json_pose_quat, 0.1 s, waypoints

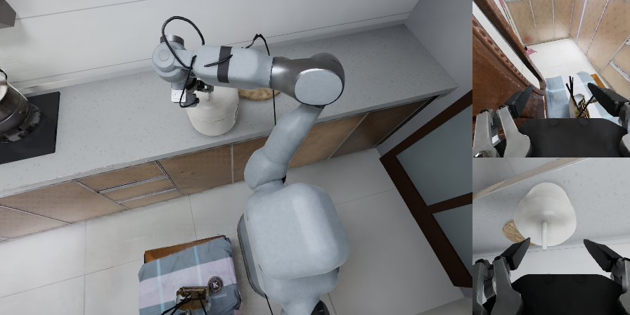R 176 -577 699, -10 -47 -88, 98 -20 0, 100. L 424 220 323, 81 -10 -58, -15 -99 -3, 100. Camera 147 25 1382, -9 -40 -91, -98 21 0
{"right": {"position": [0.176, -0.577, 0.699], "rotation": [0.156, 0.749, 0.614, -0.194], "gripper": 0.100}, "left": {"position": [0.424, 0.220, 0.323], "rotation": [0.021, 0.886, -0.073, 0.457], "gripper": 0.100}}

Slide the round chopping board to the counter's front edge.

{"right": {"position": [0.136, -0.583, 0.698], "rotation": [0.157, 0.738, 0.629, -0.189]}}
